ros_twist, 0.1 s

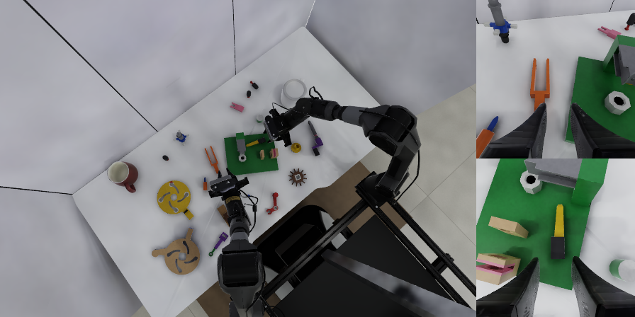R 383 -127 63, 15 49 -86, 96 -29 0, 32. L 380 92 54, 79 -31 -54, -32 -94 7, 24. Camera 240 140 1022, 15 -12 -98, -63 -78 0

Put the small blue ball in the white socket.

right_twist: {linear: {x: 0.000, y: 0.000, z: 0.000}, angular: {x: 0.00, y: 0.00, z: 0.00}}
right_gripper: {position: 0.032}
left_twist: {linear: {x: -0.081, y: -0.128, z: 0.009}, angular: {x: 0.12, y: 0.83, z: -0.39}}
left_gripper: {position: 0.028}
